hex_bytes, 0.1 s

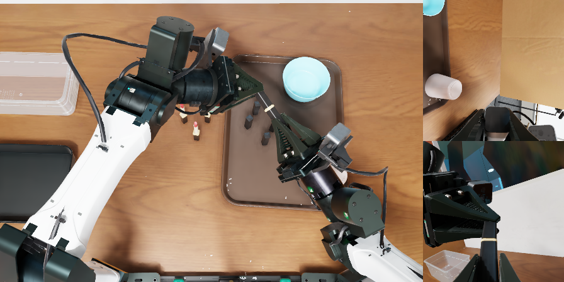R 121 619 254, -57 -30 76, 70 30 65, 14. L 77 598 309, 89 42 18, 43 -90 -2, 14. Camera 908, 0 94 34, 100 0 0

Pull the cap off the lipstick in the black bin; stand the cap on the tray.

7FF806801800800800FFF8B77FF79A7FE826808FFF
